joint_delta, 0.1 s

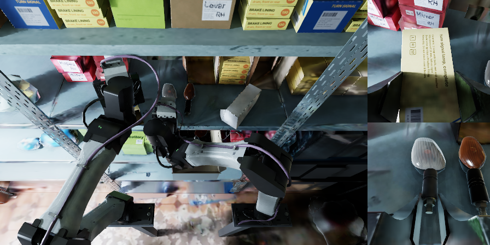R joints 65 105 66 26 67 13, 330 93 23, 99 -5 -9, -5 -100 0, 22. L joints -18 59 60 -19 -34 -9, 333 241 139, 92 30 -25, 31 -95 -1, 73. Camera -119 41 679, 52 -1 -85, 0 -100 1

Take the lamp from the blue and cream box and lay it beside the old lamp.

R500502500498502496478 L500500500500499500497
